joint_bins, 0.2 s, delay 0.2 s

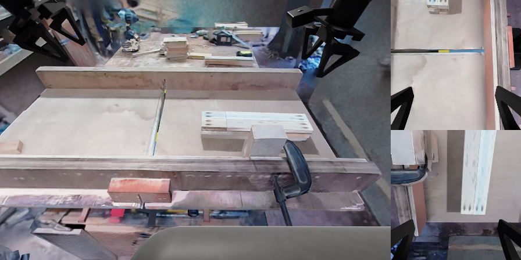R joints -103 50 -86 -80 28 17 -80, 513 -228 311, 0 15 -99, 100 0 0, 89. L joints -90 55 -75 -46 44 -16 -99, 513 350 348, 0 -56 -83, -100 0 0, 89. Torso joints 681. Base. Camera 64 61 535, 70 0 -72, 0 -100 0

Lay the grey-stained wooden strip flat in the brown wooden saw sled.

128 128 128 128 128 128 128 253 128 128 128 128 128 128 128 252 128 136 126 128
